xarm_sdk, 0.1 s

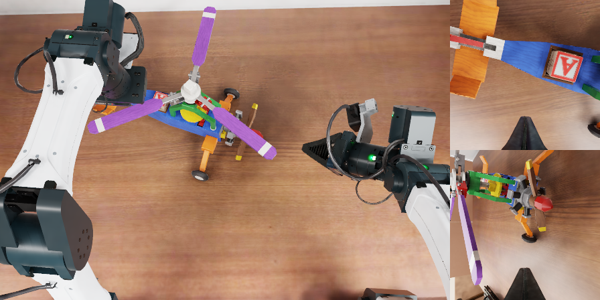R 301 -140 173, 42 76 -49, 0 -54 -84, 0. L 418 202 181, 25 -2 -97, -10 -99 0, 0. Camera 24 20 904, 36 0 -93, -3 -100 -1
right.set_servo_cartesian([301.3, -140.2, 172.9, -120.4, -13.1, -21.3])
right.set_gripper_position(0)
left.set_servo_cartesian([418.2, 202.1, 181.2, -179.9, -14.4, -5.9])
left.set_gripper_position(0)

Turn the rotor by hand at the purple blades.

right.set_servo_cartesian([301.3, -140.3, 173.0, -120.4, -13.0, -21.3])
left.set_servo_cartesian([386.3, 198.1, 182.6, -179.8, -14.7, -7.5])
